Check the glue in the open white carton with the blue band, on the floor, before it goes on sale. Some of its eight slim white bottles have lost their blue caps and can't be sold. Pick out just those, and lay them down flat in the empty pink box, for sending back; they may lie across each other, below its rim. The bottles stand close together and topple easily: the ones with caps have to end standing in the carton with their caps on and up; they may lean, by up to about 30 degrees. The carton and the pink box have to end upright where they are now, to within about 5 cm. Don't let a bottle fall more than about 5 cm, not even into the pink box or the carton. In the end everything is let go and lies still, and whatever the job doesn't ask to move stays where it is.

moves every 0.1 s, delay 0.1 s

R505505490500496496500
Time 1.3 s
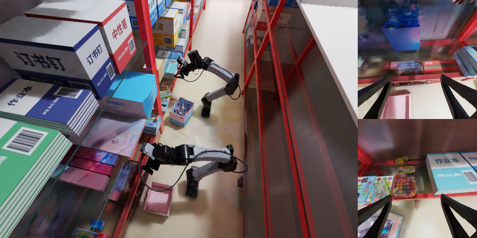C553 R494706516418554522526501597098 L453704339417552522527501596098

R511510479501492492500
R514511470502487490493
R514508467504485490493
R515506467505484491493
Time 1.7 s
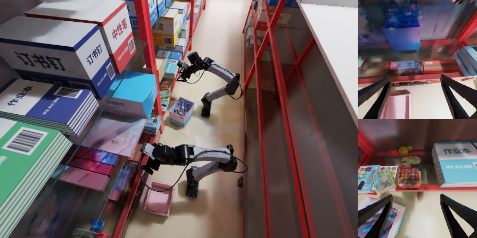C553 R498712509424564513519502598094 L453704339417552522527501596098

R514504468505484491500
R515502468505485492494
R514501468505485493500
R515500469505485493494
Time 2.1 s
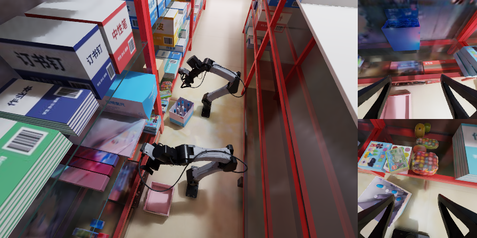C553 R504718496434575501501500600086 L453704339417552522527501596098

R515500470505486493500
R515501471504487492495
R514502471503489492500
R512502474502491493494
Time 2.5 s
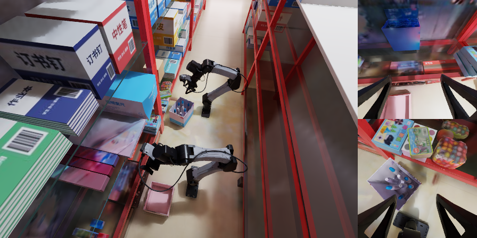C553 R511723484446584491480498598079 L453704339417552522527501596098

R509502478501493494495
R507501482501495495500
R503498489501498497500
R502497491500499498500
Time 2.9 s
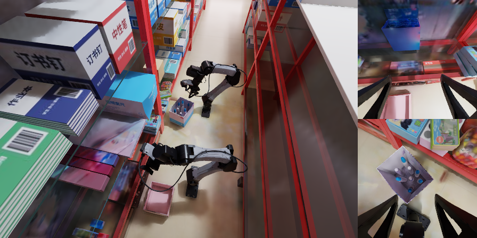C553 R515726476455588487468498595074 L453704339417552522527501596098

R502497491500499498500
R503497490500498498500
R502497491500498498500
R501496492500498499500
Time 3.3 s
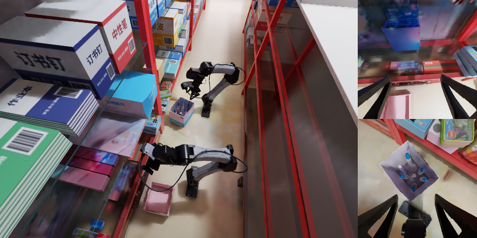C553 R517728473460591486465499594074 L453704339417552522527501596098

R501496492499498499500
R501496491499498499500
R501496492
R500496494
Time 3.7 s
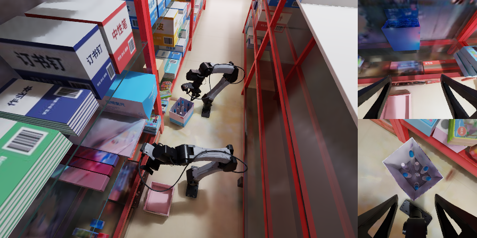C553 R519729471463592484461500592074 L453704339417552522527501596098

R499495497
R498495498
R498495498
R498495498
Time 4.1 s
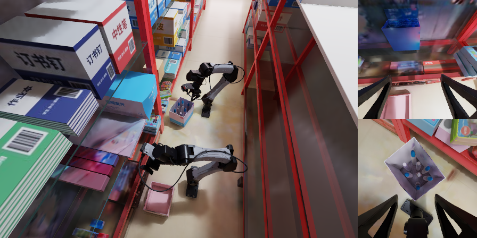C553 R519729470463592484462500592074 L453704339417552522527501596098

R498495498
R498495499
R498495499
R499496500
